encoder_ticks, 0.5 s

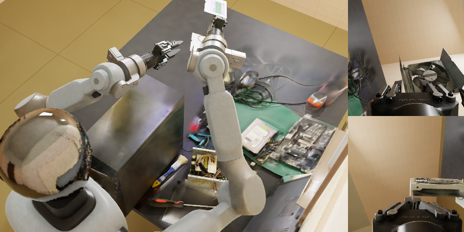R joints 9 84 -13 82 143 29 56, 714 122 601, 81 52 -26, -33 5 -94, 2. L joints 29 -44 -8 -124 -122 -29 -64, 621 205 489, 97 -7 -21, 20 -17 97, 35. Camera -145 -450 1473, 44 39 -81, 66 -75 0
2155,3008,1902,2984,3677,2382,2686,2,2381,1552,1962,632,660,1715,1318,35

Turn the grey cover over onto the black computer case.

2167,3025,1859,2977,3659,2450,2635,0,2295,1499,2011,663,725,1681,1190,34
